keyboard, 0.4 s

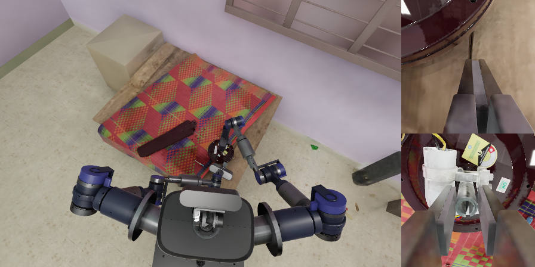R 178 1418 631, 0 100 -1, -27 -1 -96, 17. L 194 1511 506, 25 85 47, 88 0 -47, 0. Camera 1548, 2 89 46, 100 -2 0

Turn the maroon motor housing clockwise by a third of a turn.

R> a1 r8 w1 x17 L> d4 r1 w8
